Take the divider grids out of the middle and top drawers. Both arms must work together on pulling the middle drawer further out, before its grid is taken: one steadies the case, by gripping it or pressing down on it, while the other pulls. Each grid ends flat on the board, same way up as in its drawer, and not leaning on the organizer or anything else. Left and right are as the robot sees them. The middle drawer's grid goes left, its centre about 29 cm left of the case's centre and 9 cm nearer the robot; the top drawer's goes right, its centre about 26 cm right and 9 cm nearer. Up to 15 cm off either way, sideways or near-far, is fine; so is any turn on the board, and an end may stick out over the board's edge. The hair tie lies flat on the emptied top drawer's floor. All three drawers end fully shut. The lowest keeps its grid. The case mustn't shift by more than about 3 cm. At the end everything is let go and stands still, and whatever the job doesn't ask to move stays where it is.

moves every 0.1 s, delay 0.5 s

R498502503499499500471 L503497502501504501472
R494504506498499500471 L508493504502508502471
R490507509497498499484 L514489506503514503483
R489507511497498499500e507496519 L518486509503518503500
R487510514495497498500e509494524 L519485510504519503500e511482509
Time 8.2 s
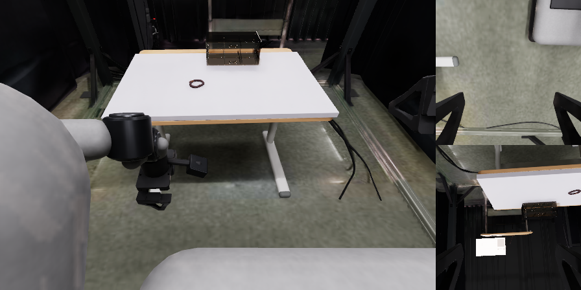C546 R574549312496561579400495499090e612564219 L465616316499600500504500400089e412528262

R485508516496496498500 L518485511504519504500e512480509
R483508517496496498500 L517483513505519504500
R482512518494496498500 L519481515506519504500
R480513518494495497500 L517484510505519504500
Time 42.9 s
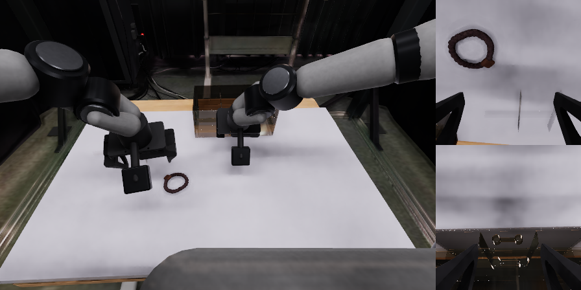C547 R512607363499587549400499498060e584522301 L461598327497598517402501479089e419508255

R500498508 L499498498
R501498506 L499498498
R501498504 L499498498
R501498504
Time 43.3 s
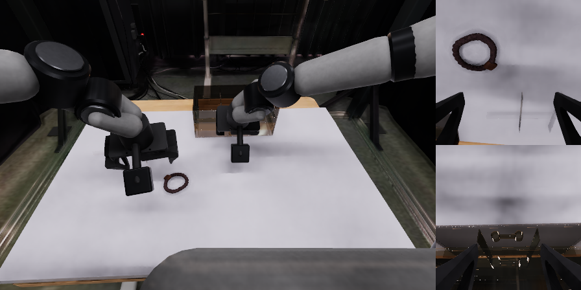C547 R512607365499587549400500498060e583522301 L462598326497598517402501479089e419508255

R501498504
R501498504
R501498503
R501498502
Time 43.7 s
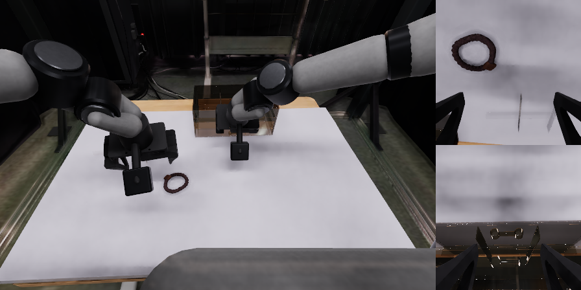C547 R512607366499587549400500498060e582522302 L462598326496598517402500478089e419508254

hold
hold
R501492496
R501484492
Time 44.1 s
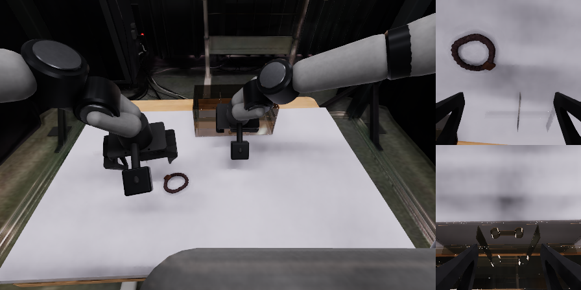C547 R512606367499587549400500498060e582522302 L462597326496598517402500478089e419508254

R501478493500499500500
R500474496
R501482502
R500489506499499500500
R499495504
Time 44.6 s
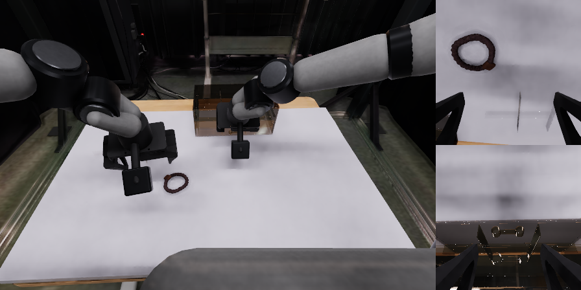C547 R513605367499587550400499498060e582522301 L462597326496598517402500478089e419508254

R498499498
R498501497
R498501497
R498501497
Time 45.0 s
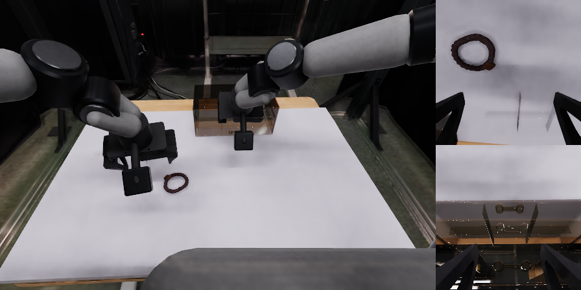C547 R513597367498586550400500496060e584518299 L462597326496598517402500478089e419508254

R498501497
R499501497
R499500498
hold
R499500499500500500494
